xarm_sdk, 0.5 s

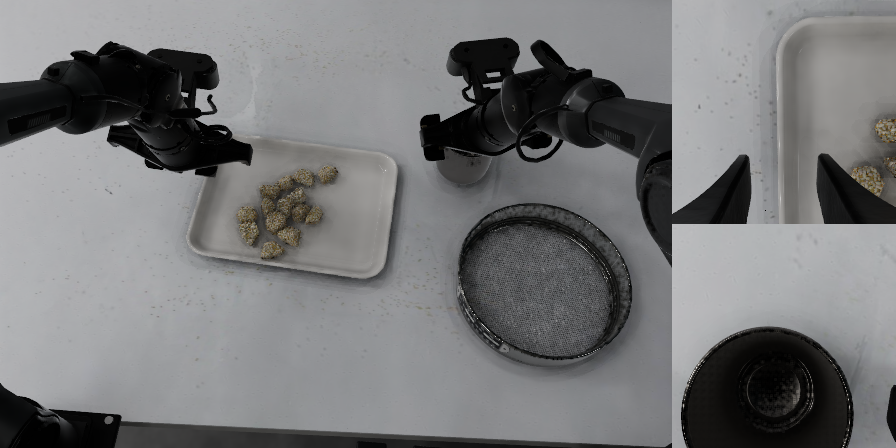R 424 -140 66, 42 10 -90, 23 -97 0, 104. L 349 207 77, 29 -2 -96, -8 -100 -1, 35. Camera -97 -5 726, 50 4 -87, 9 -100 0
right.set_servo_cartesian([423.8, -140.0, 66.1, -179.7, -25.8, 13.0])
right.set_gripper_position(844)
left.set_servo_cartesian([349.1, 207.3, 76.8, -179.5, -16.9, -4.7])
left.set_gripper_position(286)

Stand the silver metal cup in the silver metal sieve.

right.set_servo_cartesian([426.9, -136.8, 50.1, -179.6, -25.4, 13.3])
right.set_gripper_position(795)
left.set_servo_cartesian([349.0, 207.5, 76.6, -179.5, -16.8, -4.8])
left.set_gripper_position(294)
